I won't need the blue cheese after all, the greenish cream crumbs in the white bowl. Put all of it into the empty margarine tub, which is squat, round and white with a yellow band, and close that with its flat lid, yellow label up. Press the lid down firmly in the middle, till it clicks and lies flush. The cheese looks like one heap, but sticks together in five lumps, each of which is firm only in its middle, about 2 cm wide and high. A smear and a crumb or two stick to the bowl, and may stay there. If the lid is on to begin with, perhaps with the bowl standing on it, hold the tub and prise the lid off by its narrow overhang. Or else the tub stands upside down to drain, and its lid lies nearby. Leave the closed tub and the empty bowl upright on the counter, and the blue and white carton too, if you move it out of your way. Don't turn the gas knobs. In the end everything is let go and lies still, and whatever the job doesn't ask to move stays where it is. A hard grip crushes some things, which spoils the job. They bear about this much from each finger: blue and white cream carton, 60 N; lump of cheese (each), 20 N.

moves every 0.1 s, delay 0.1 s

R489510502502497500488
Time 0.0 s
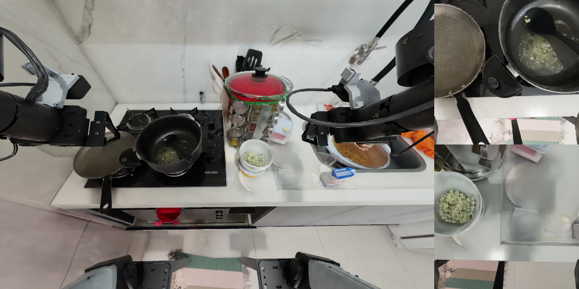C553 R569563305497589545600501505098 L434560302499587550600501500098

R477519504504494499488
R469525504506491499493
R466519506510492498486
R469515510513494498486
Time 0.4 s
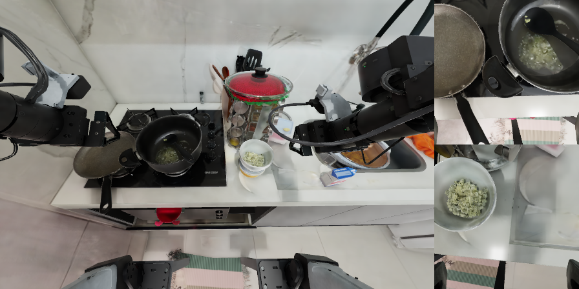C553 R561572305492590542599502515083 L434560302499587550600501500098

R470515512513494499493
R471516514513495499487
R471516514513495499487
R470515514514495500493
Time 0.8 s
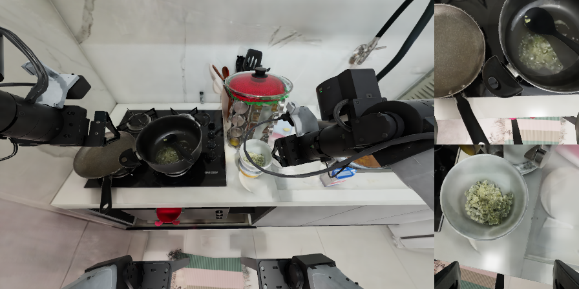C553 R550582306489588546597499526064 L434560302499587550600501500098

R470514514514495500487
R470514515514495500487
R471512515514495501493
R480504514512498501500
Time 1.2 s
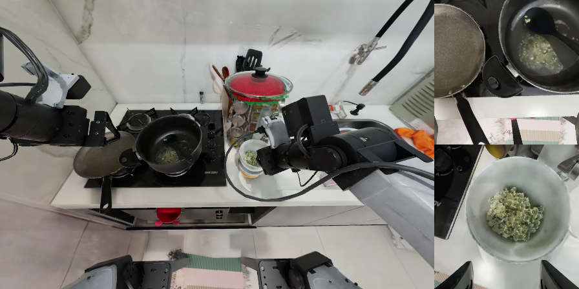C553 R539591307485585550593495536048 L434560302499587550600501500098

R483500514512499502487
R485498513511500502487
R485503510509499501493
R487503508508499501500
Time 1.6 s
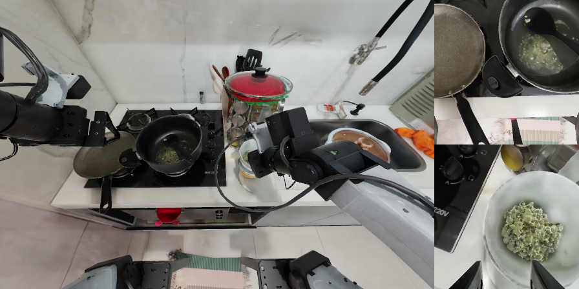C553 R533595309482582555591492541035 L434560302499587550600501500098

R489501508507500501500
R491501508506500501500
R492501508505501501500
R492503507504501501500
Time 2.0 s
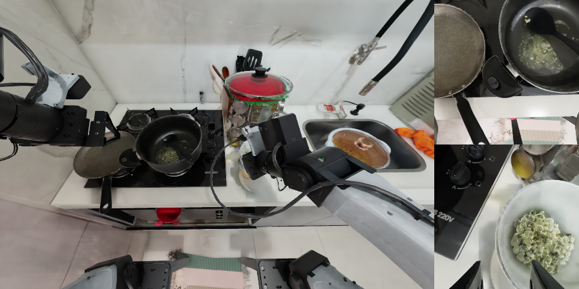C553 R530597310480579558590491543035 L434560302499587550600501500098

R492505506504500501500
R493505505503500501500
R495503505503501501500
R496500505503502501500
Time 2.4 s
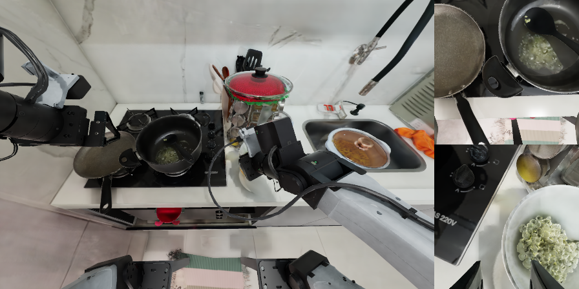C553 R528598311479578559589490545035 L434560302499587550600501500098

R498500504
R499500503
R500501503
R499500503
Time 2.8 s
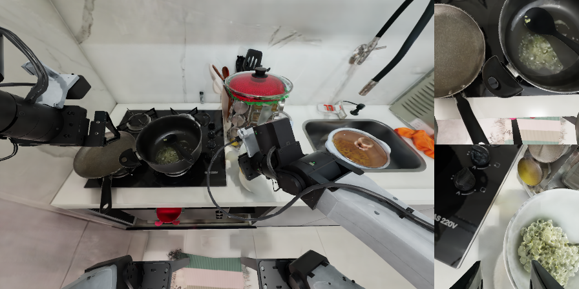C553 R527598311479577560589490545035 L434560302499587550600501500098

R499500502
R499500502
hold
hold
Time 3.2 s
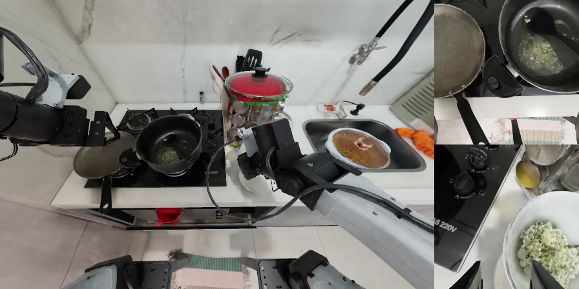C553 R527598312479576561590490543035 L434560302499587550600501500098

hold
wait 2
R498509506
R496516510
R496517511
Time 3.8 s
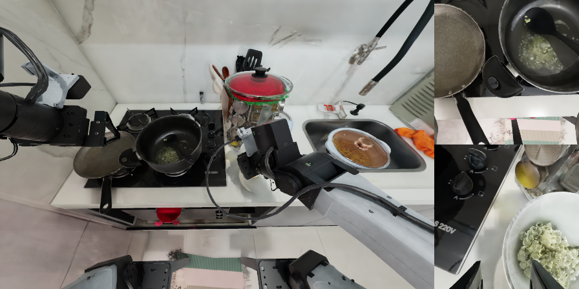C553 R527600313480577561590490543035 L434560302499587550600501500098

R497514511
R497509511
R498508510
R499506507
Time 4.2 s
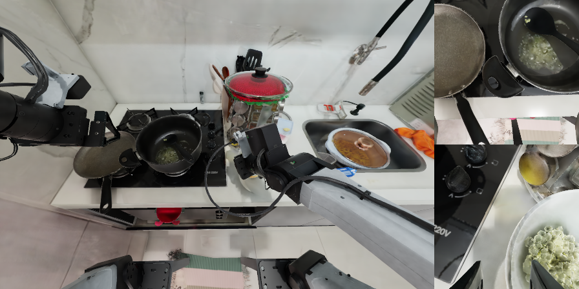C553 R526606315480578560590490543035 L434560302499587550600501500098

R499504507
R498503507
R498505507
R499507507
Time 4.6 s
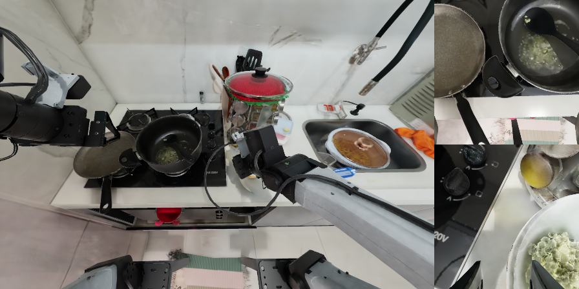C553 R525608317480577561590490543035 L434560302499587550600501500098

R499506506
R500503505
R500501504
R501500502
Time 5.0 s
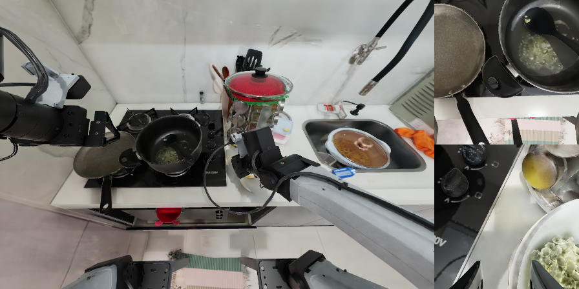C553 R524610318480577561590490543035 L434560302499587550600501500098

R501500502
hold
hold
hold
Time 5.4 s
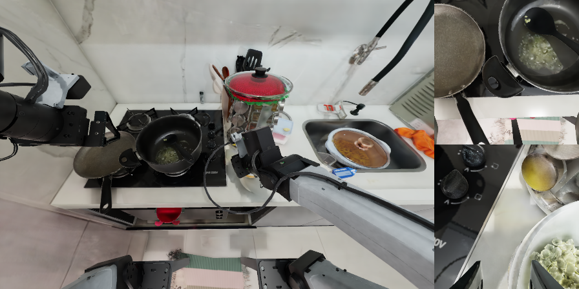C553 R524610318480577561590490542035 L434560302499587550600501500098

hold
hold
hold
hold
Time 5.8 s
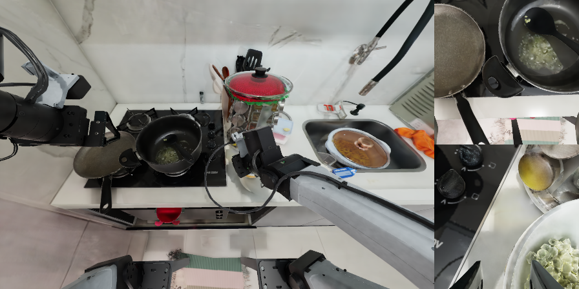C553 R525610319480577561590489542035 L434560302499587550600501500098

R499500500500499500466
R499499500500499500466
R499500499499499500488
R499500498499499500490
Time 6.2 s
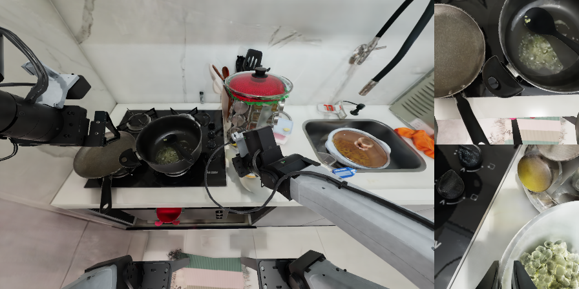C553 R525610319481576562590488543011 L434560302499587550600501500098

R499500498499500501490
R499500499499500501491
R499500498
R499500498
R499486497
R499472495
R504460494499499500491
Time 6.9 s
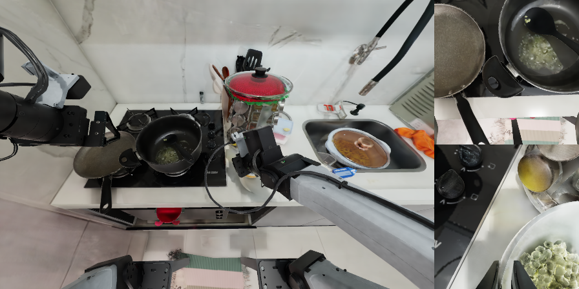C553 R525610319480577561589489543011 L434560302499587550600501500098

R510449495
R525452502505498500491 L507503499503504502500
R538459507509497500491 L515507499505509504500
R545470509510494498491 L520509498508512506500
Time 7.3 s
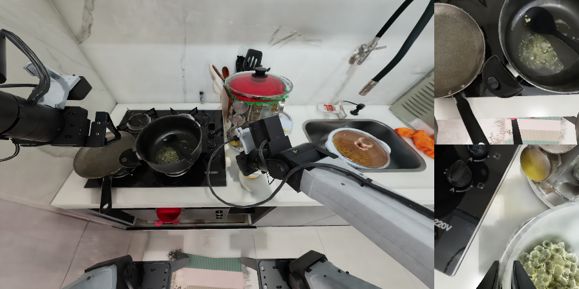C553 R529604316479582554589494545010 L435562302500587549600501499098

R529476507509493498491 L516499499509510506500
R525481505509490497491 L514496501511510507500
R528484505509489497491 L515497503512511508500
R536485506509489498491 L520504502512514508500
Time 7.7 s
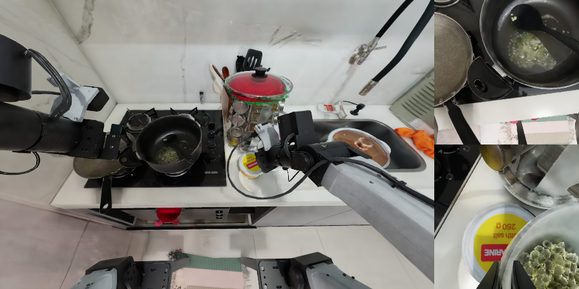C553 R541603317478581554588493546010 L441565301501585553599505489098

R529485506509492497491 L513499503510510507500
R525488505509490496491 L513497504511510507500
R525491506508488496491 L515498505512511507500
R533493507507487497491 L520503502512514508500
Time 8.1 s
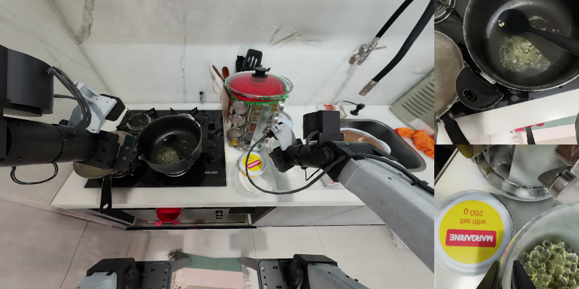C553 R553603318477580555586491549010 L446568300503581558597512478098

R528494508506490496491 L514498502511510506500
R524498510507489496491 L513495504512510507500
R523497514509487496491 L515497505513511507500
R530499518510487497491 L520502503513514508500
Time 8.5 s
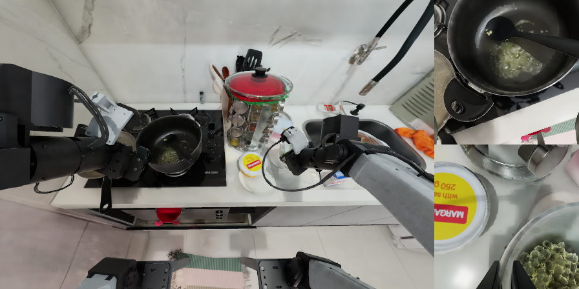C553 R563607317474582551584492554010 L452571300506578563593519467098

R525494518510490496491 L514498503511510506500
R520496522512489495491 L514495504512510506500
R519499526514488495491 L517496505513511507500
R521505529514488495491 L520501503513513507500
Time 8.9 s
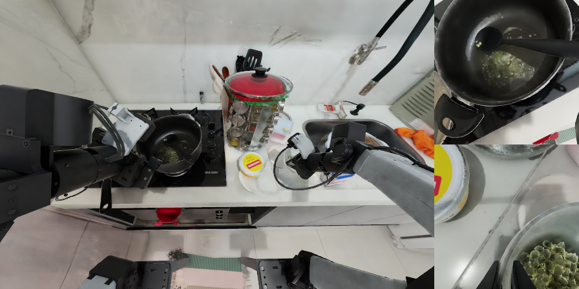C553 R571615317471583547581495559010 L457574299510574567587526458098

R520508527513491495491 L524502502515516508500
R514506524513493494491 L527502504517517509500
R507503522514494495491 L532502504519520510500
R504505518513495496491 L533501504520520510500
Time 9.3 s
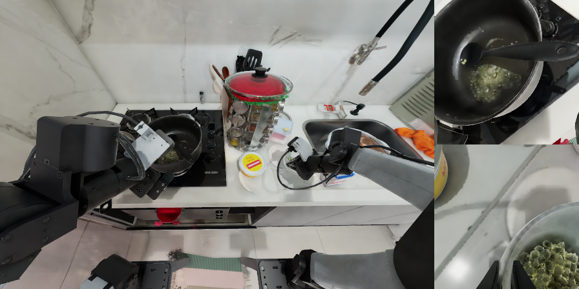C553 R576622320470583547577492563010 L466579298517569570575537445098

R502508513510496497491 L533500505520520510500
R502508512508497498491 L533498505521520509500
R502506513509497498491 L533497506521520509500
R503505513509497498491 L534497505521520508500
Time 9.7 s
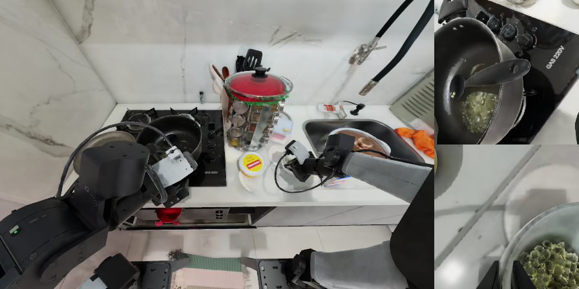C553 R576628321470582549576490564010 L477586296527563573556552435098

R502504510507497498491 L535497505521520508500
R501502506505498498491 L536497504521521508500
R500502503503498499525 L537498505521521508500
R500502501502499499525 L538499506521521508500
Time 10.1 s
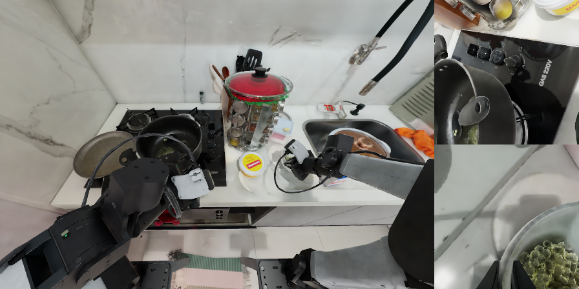C553 R577628324470579553575486564013 L487590295538556574535566433098

R501488496502499499518 L537501507521520507495
R502474490 L536502507520520507495
R502472488 L529497506517516504500
R500460486500499501500 L530495508518516503491
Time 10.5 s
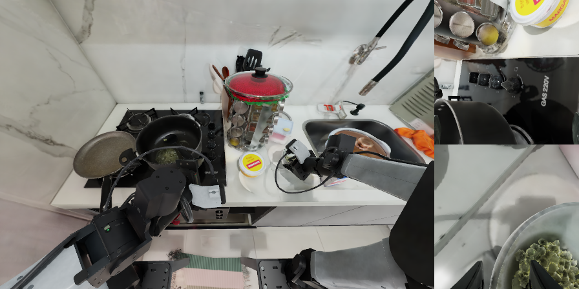C553 R578627323471579554575484564034 L496597296545551573514577438094

R499453485501498502500 L533496509519518502491
R498458487 L529498507516516502495
R483469483502496507523 L529500508517516502486
R466480479503495513523 L530498512519517501486
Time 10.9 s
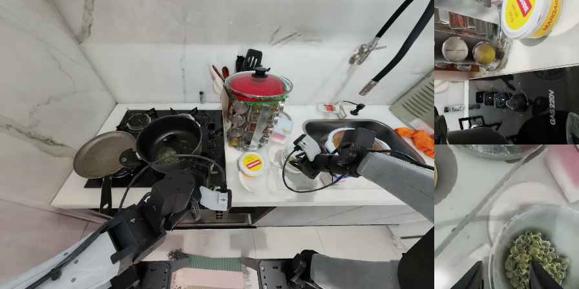C553 R579616321471577557575482564039 L502601299551547572500584446082

R463487479503495515512 L528499511518515500493
R457492476504494518522 L525500514519515500482
R457494480504495518521 L523495516520513498482
R457494483505495518510 L521494518519512498491
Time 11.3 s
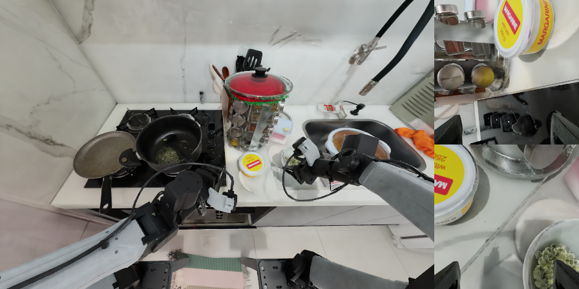C553 R570614315459571557574489567072 L509607302558542569488589456059

R470490492506497513500 L516489511516510497500
R476488496506498511522 L515486510515509496480
R479488497506498510522 L514488509514508496480
R477490495505498510511 L512495509512507498489
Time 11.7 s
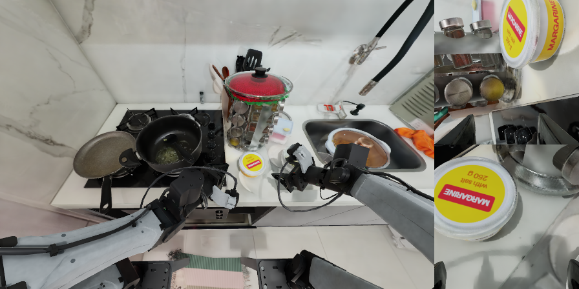C553 R562614312449563558572495569093 L513609306563535569485593467040

R479491495505498509500 L510496508511507498500
R482491496505499507500 L509491507510506497500
R485491497504499506500 L509491506509506497500
R486491497504499506500 L509491505509506498500
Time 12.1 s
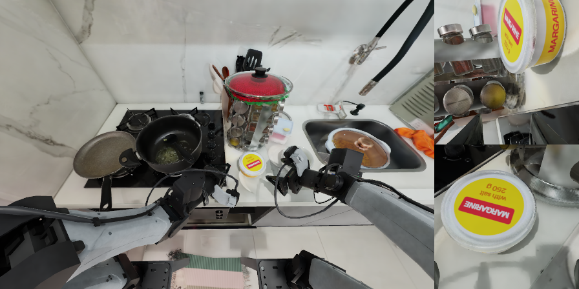C553 R557614310443558559571498570098 L515612308566532568482595473035

R487491497503499506500 L509492506508505498500
R486493496503499506500 L509492507508505498500
R488492497503499505500 L508490506507504497500
R491492498502499504500 L507487505507504497500
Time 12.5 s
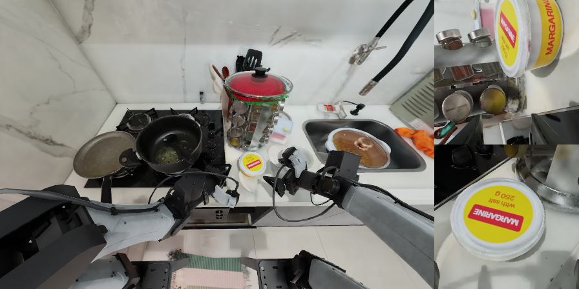C553 R554614310441554560571500571098 L516614309567531567480595476035

R494492499502499503500 L507485505506503496500
R495493498 L506486504505503496500
R495493498 L506487504505502497500
R495494498 L505488504504502497500
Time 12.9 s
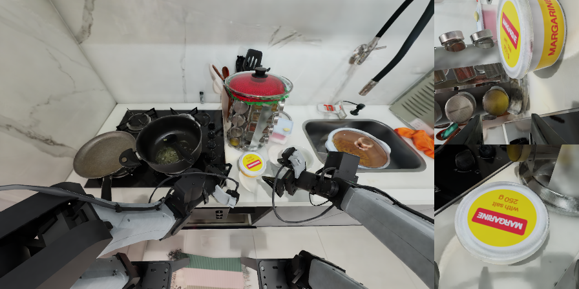C553 R553614310440553560570500571098 L516613309568529567480596479035

R496495498 L505490504504502497500
R497497499 L504493503503502498500
R498500499 L502497501
L501498500
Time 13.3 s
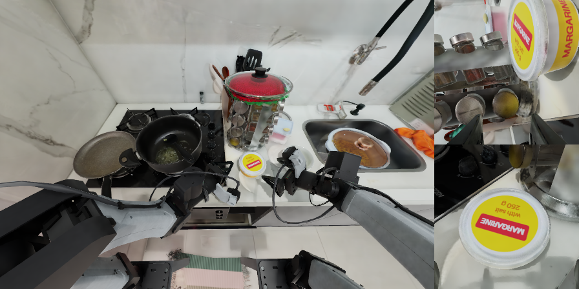C553 R552612309439551560570500571098 L517611310570525567482597482035

hold
hold
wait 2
R500507501502500501500 L507510509499499500500
R499515502503500502500 L514520517
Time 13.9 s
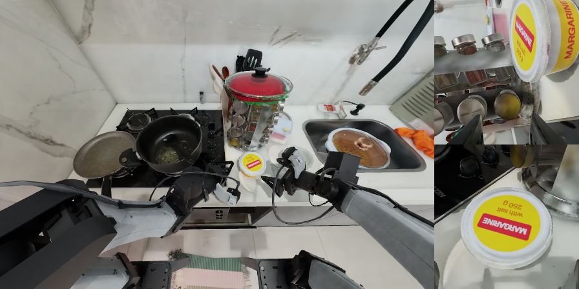C553 R552612309438551560570500571098 L518610311570525567482597483035

R499517502503500503500 L515523518499498500500
R499520504503500504500 L508514510
R500520507504501504500 L502500503
R500522507505501504500 L500494502502498498500
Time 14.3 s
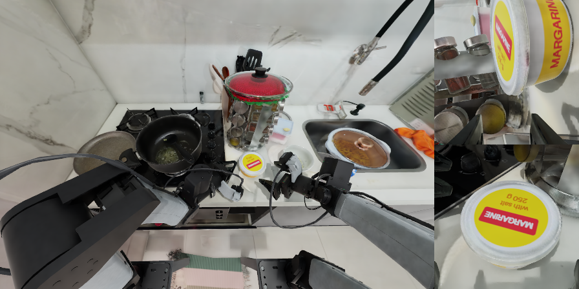C553 R551618309437547561570501572098 L521618315570527566481596481035

R501520508506501504500 L500497501
R502512508506500503500
R502509509506500502500
R502508508506500502500
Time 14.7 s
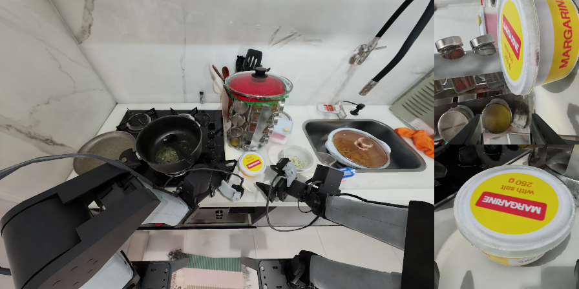C553 R550624309435543563570502571098 L522616315570525567482597483035

R501511505504501502500
R502509503
R502507504
R502508504502501502500
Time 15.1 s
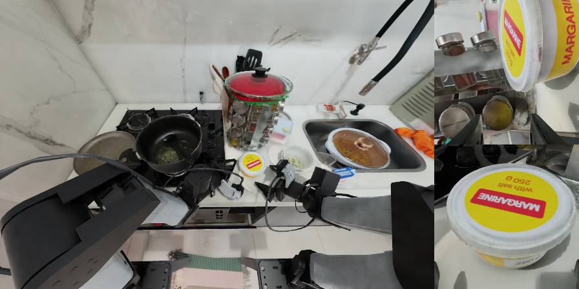C553 R550626310434539564570500571098 L521616316569525568482597483035

R501513502
R501514501500500503500 L501502499
R502510502 L501501499
R502506502
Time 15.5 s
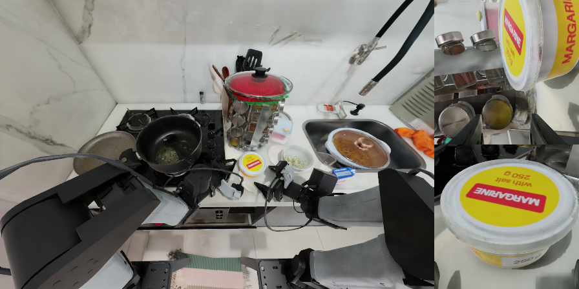C553 R550629311433537565570500572098 L521616316569525568482597483035

R502504501
R502505500
R502506499
R502507499
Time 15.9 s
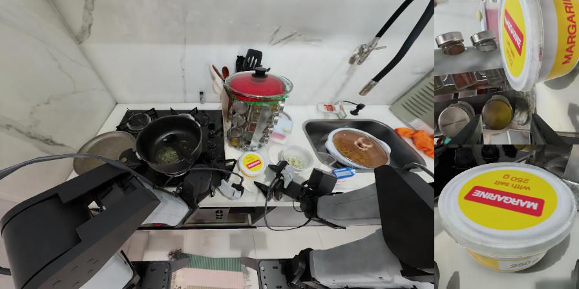C553 R550629311433535565569498572098 L521616316569525568483597482035

R501506499
R501504499
hold
hold
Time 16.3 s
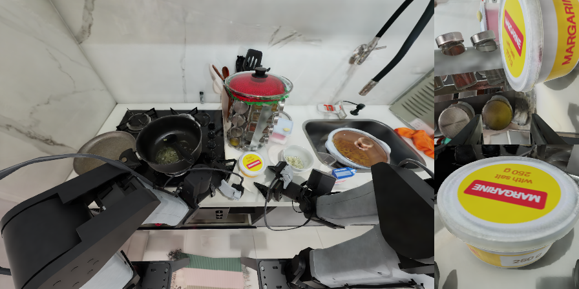C553 R549630311433536565569500572098 L521616316569525568483597482035

hold
R499502507 L502505501
R498503514 L504508503
R494504519 L506509504
R492502524503501498500 L507505505
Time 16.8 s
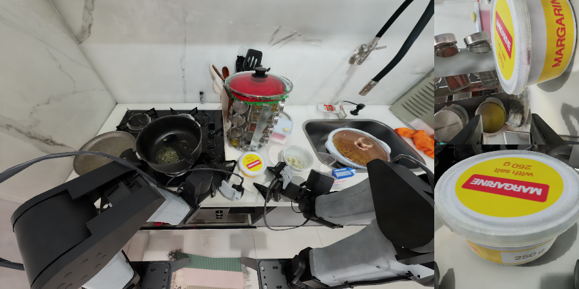C553 R549632311432536564569504572098 L522619316569527567481596481035

R492499524504502497500 L508502505502500498500
R495499522504504496500 L508501505503500498500
R497499520502505497500 L508502505503499498500
R497499520502505497500 L508502505502499498500
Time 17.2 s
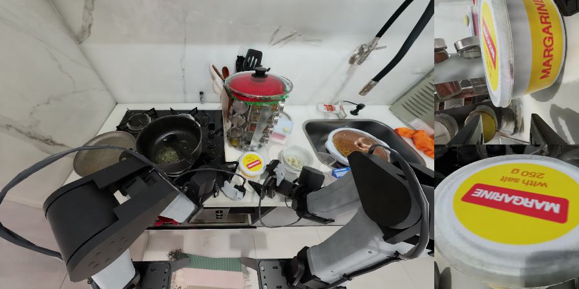C553 R544633314430535562567503574098 L524622317569528567481596480035

R500499517502504497500 L505498505502499498500
R500499517502504497500 L502495504502499498500
R499499517501504497500 L500494503502499498500
R498499517501503497500 L500495503
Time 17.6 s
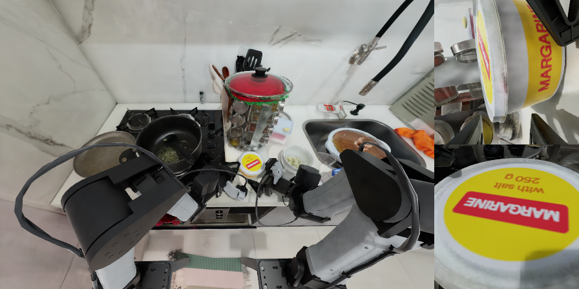C553 R542633316431535563568503573098 L526624318569527567481596481035

R498499516501503497500 L500495502
R498499516502503497500 L500496502
R498499516502503497500 L500497502
R499499515502503497500 L500498502
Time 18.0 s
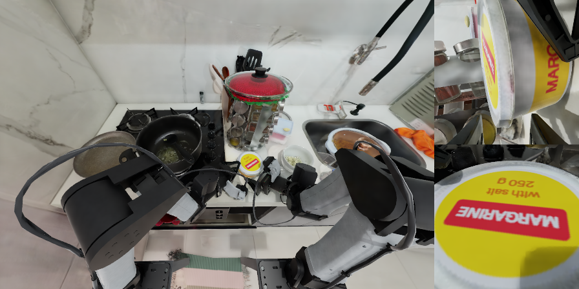C553 R541633318431535563568503573098 L526623318569526567482597482035

R501499513501503498500
R503499512501503498500
R503499512502503498500
R503499511502503497500
